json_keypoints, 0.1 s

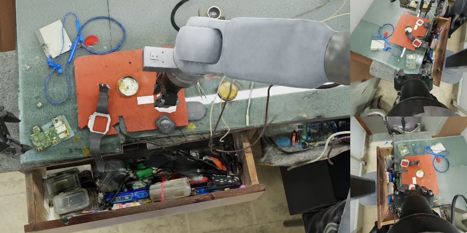R 478 -41 77, 4 32 -95, 99 -13 0, 27. L 443 260 68, 10 -29 -95, -95 -33 0, 69. Camera 134 -34 1132, 27 -4 -96, -15 -99 0
{"right": {"points": [473.1, -79.4, 190.3, 454.2, -38.3, 76.7, 500.9, -44.4, 76.5]}, "left": {"points": [431.3, 294.6, 181.8, 401.2, 245.0, 67.6, 485.7, 274.1, 67.7]}}

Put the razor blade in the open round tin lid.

{"right": {"points": [494.9, -66.2, 177.8, 472.8, -28.2, 63.7, 520.3, -30.0, 63.8]}, "left": {"points": [431.4, 294.6, 181.8, 400.8, 244.7, 67.7, 486.4, 274.2, 67.7]}}
